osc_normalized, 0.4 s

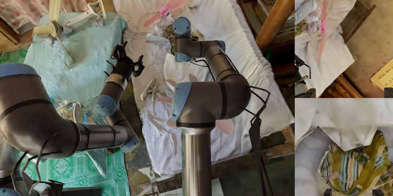R 917 -182 43, 47 -14 -87, 29 96 0, 55. L 656 56 284, 97 -18 -17, 25 71 65, 87. Camera 133 -114 1030, 37 10 -92, 12 -99 -6

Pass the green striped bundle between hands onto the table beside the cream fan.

[0.202, -0.049, -0.229, 0.000, 0.000, 0.000, -0.26, 0.000, 0.000, 0.000, 0.000, 0.000, 0.000, -1.00]
